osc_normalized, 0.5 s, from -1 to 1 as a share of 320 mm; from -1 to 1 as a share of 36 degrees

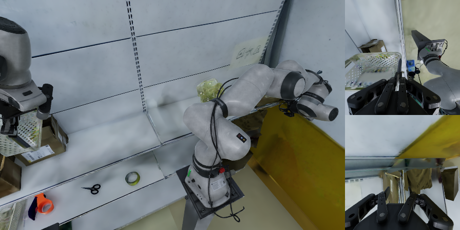R 213 -1138 -1, 81 -18 -56, -55 13 -83, 61. L 228 216 408, 8 45 -89, -99 11 -3, 10. Camera -307 -83 874, 62 -29 -73, -42 -91 0

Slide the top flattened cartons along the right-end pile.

[0.086, -0.024, -0.064, -0.015, -0.018, -0.003, -0.26, 0.000, 0.000, 0.000, 0.000, 0.000, 0.000, 1.00]
